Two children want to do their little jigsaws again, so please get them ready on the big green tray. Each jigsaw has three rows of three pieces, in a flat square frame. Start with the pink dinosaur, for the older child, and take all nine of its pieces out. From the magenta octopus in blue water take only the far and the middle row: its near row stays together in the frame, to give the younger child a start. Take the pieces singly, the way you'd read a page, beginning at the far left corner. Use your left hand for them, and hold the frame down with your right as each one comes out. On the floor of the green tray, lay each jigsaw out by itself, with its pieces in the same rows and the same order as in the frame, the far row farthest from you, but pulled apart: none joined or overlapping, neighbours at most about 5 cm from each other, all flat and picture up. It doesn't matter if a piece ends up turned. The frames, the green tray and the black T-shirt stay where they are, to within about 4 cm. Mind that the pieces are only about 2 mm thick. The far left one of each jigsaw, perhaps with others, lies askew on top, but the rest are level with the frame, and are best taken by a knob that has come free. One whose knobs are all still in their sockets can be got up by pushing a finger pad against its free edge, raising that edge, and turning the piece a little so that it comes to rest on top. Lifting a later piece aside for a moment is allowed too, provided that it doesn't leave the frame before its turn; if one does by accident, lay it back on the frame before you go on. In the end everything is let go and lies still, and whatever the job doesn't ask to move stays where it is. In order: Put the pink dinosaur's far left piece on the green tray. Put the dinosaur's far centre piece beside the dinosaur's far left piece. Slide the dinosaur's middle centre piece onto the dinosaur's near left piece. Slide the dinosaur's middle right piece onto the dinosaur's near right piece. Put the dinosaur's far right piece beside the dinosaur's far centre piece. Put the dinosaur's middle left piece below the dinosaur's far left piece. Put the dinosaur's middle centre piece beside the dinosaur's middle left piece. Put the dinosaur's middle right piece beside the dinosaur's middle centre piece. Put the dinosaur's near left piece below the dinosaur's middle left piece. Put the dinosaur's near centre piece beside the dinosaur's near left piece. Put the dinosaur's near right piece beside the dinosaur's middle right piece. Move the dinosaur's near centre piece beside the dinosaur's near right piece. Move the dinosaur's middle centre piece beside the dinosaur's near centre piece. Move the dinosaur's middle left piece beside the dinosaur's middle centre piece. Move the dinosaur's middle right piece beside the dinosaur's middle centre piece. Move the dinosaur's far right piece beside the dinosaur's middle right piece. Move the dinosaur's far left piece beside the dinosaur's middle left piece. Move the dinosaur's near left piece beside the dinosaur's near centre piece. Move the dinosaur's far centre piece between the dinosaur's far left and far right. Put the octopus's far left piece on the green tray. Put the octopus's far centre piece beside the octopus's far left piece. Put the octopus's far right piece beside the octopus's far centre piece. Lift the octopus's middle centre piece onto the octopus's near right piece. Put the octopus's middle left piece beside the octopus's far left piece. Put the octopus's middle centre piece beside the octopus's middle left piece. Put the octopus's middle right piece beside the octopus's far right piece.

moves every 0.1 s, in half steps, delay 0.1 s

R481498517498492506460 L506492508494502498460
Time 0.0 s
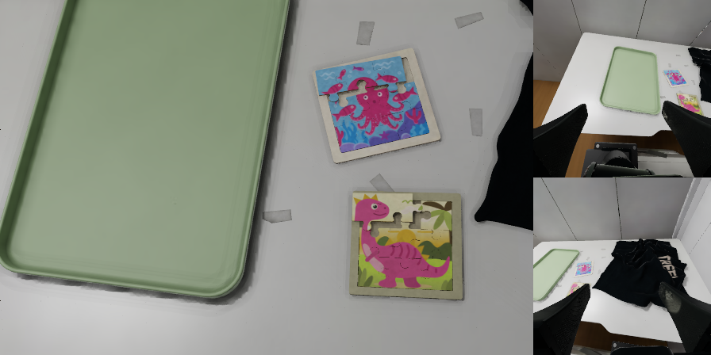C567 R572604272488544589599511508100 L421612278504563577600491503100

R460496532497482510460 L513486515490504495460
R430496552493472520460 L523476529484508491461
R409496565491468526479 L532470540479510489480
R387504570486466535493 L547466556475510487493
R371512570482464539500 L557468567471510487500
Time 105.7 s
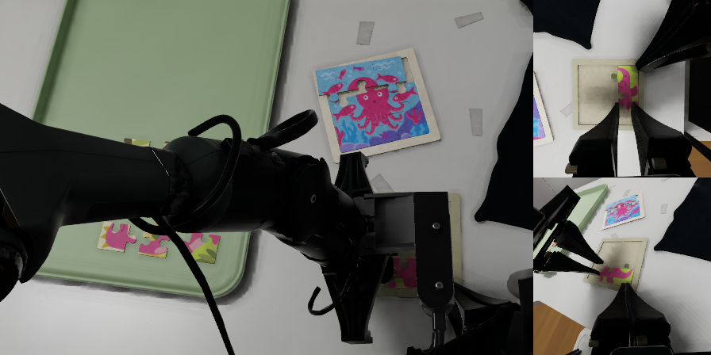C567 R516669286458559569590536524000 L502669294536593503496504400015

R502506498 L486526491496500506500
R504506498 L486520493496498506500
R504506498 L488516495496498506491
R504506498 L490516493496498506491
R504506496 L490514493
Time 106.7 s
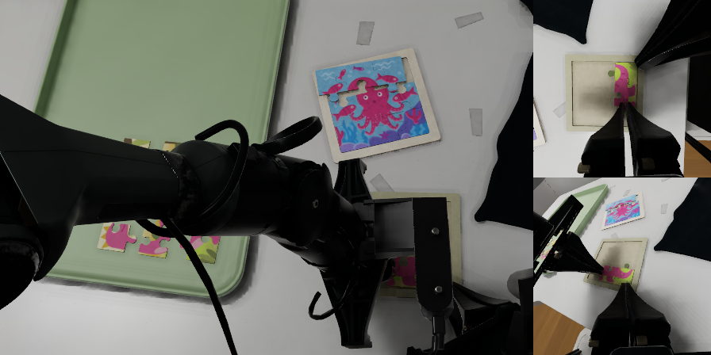C567 R516669286458559569590536524000 L501670294535594502497503400003

R504506498 L500478500
R504506498 L500470502
R504506498 L502472500
R504506498 L506474502
R504506498 L508476504
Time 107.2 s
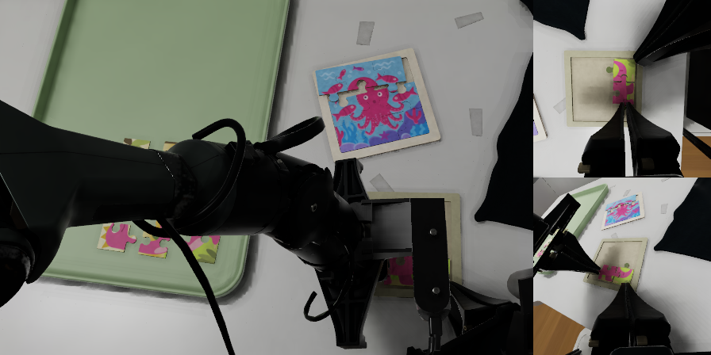C567 R516669286458559569590536524000 L500670293532595502497503400003

R504506498 L510476503502500494500
R504506498 L510476505502500494500
R502506498 L510478503502500494500
R502506498 L508482504
R504506498 L506488504
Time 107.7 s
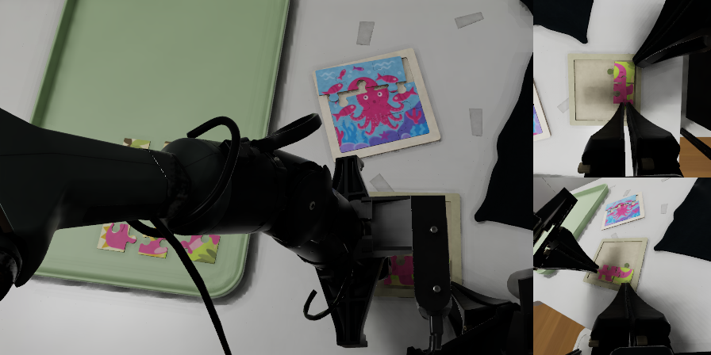C567 R516669286458559569590536524000 L501668294534594502497504400003

R504506498 L504494502
R504506498 L504496502
R504506498 L502498502
R504506498
R504506498
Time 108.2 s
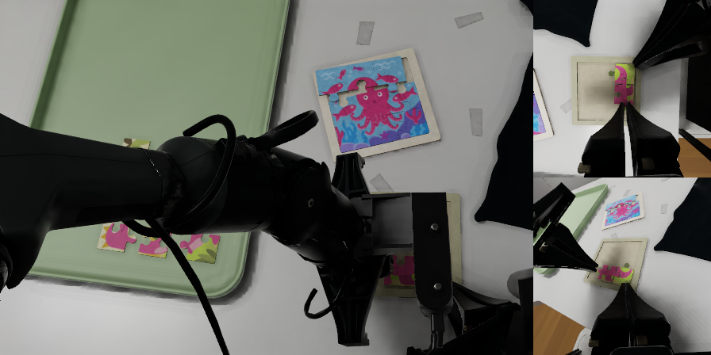C567 R516669286458559569590536524000 L501667294534594502497504400003

R504506498 L505498514500500500516
R504506498 L509498526500502500516
R504506496 L505502516500502500507
R504506498 L496510500
R504506498 L489516489
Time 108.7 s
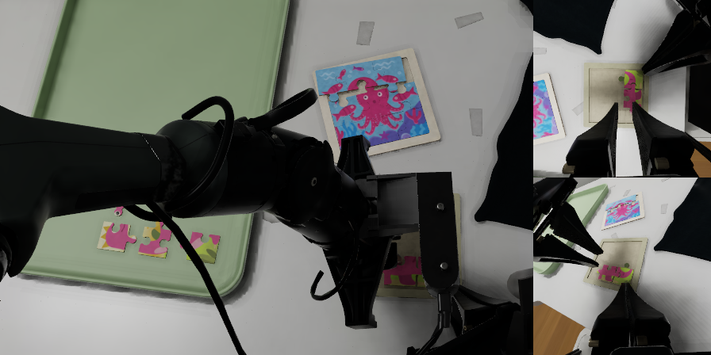C567 R516669286458559569590536524000 L503665297536593503497505400018

R504506498 L489518485
R504506498 L489518485
R504506498 L491516486
R504506498 L491514488
R502506498 L492514490
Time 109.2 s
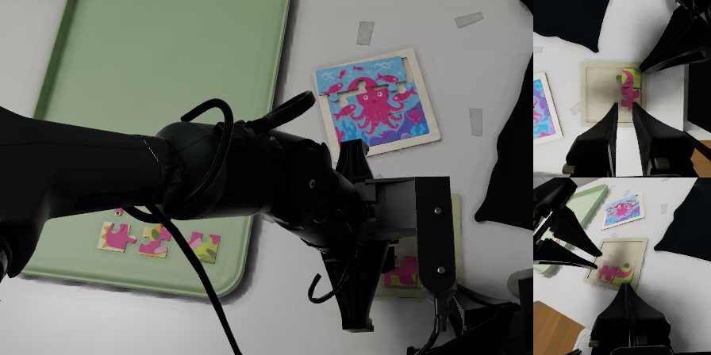C567 R516669286458559569590536524000 L502666296536593502497504400018

R502506498 L494512492
R504506498 L496508496
R504506498 L498504500
R504506496 L500502500
R504506496
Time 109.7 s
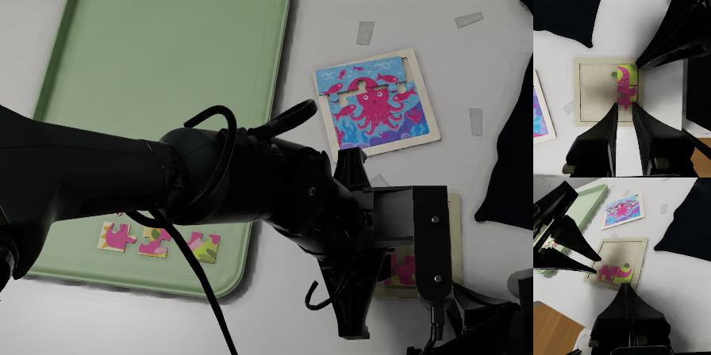C567 R516669286458559569590536524000 L501667295535594502496503400018

R504506498
R504506498
R504506498
R504506498
R504506498 L494506502
R504506498 L488510503
R504506498 L490512500
R504506498 L494512498
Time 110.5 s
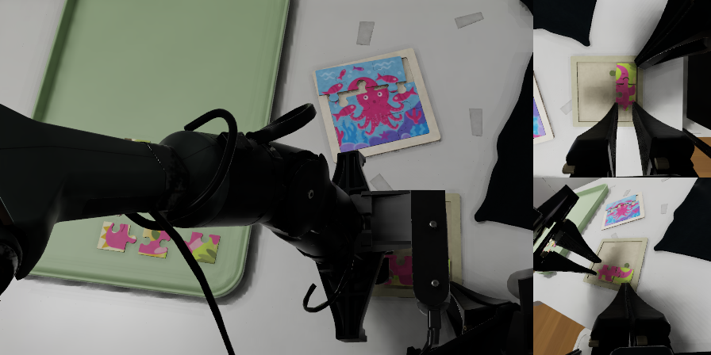C567 R516669286458559569590536524000 L500668294535594501495503400018

R504506498 L496514500
R504506498 L496514504
R504506498 L496516502500498502500
R504506498 L494516500498498504500
R504506498 L494512500
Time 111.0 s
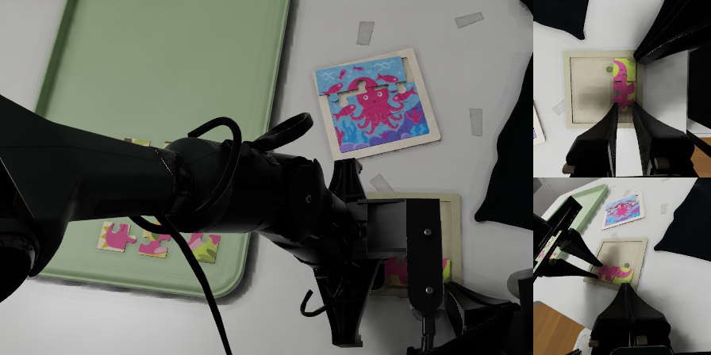C567 R516669286458559569590536524000 L500671294534594501496503400018

R504506498 L494512500
R504506498 L496512500498500502488
R502506496 L494510500498500502488
R502506496 L494510504
R504506498 L494512504
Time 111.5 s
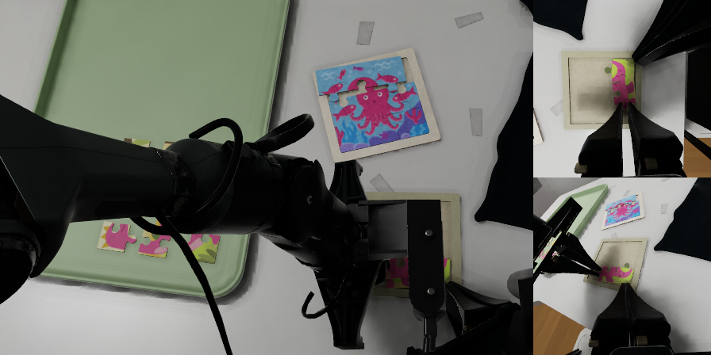C567 R516669286458559569590536524000 L500671293535594501496502400006

R504506498 L494510502
R504506498 L494510502
R504506498 L498498504502500502506
R504506498 L502486508502498500500
R504506498 L502478508
R504506498 L502468506
R504506498 L502470504
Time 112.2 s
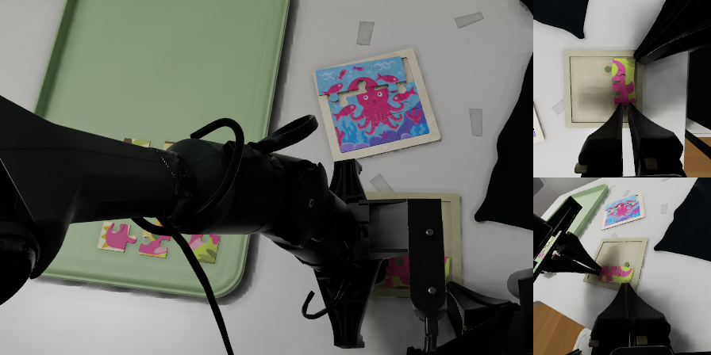C567 R516669286458559569590536524000 L499670294533594502496504400006

R504506498 L506472504
R504506498 L508476504
R504506498 L510478503
R506506498 L510478503
R504506498 L510478503
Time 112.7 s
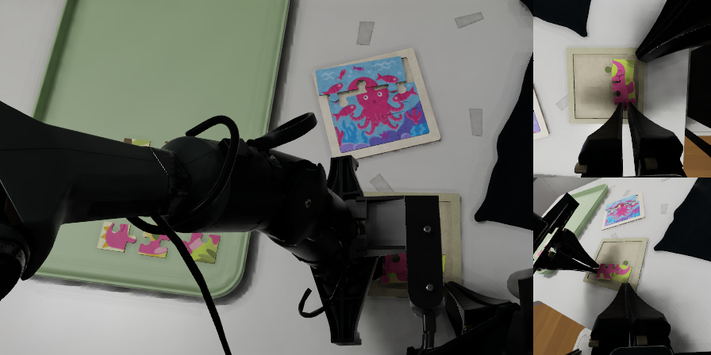C567 R516669286458559569590536524000 L499669294533594502497504400006

R504506498 L508482504
R504506498 L506488504
R504506498 L502494502
R504506498
R504506498
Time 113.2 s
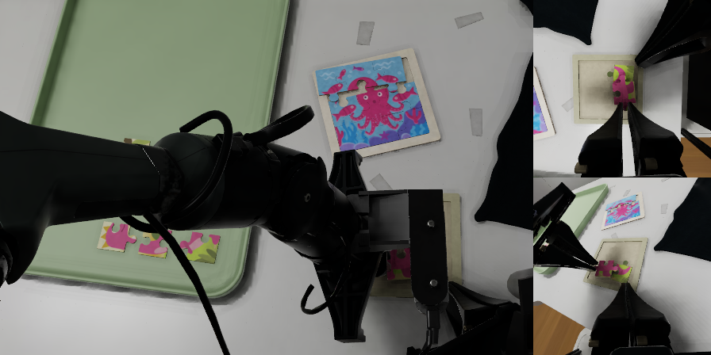C567 R516669286458559569590536524000 L500667294534594502496504400006

R504506498
R504506498
R504506498 L488488505500486500500
R504506498 L478476509500472500500
R502506498 L445468517500446500500
R502506496 L417468522500426502500
R504506496 L387478532500414502500
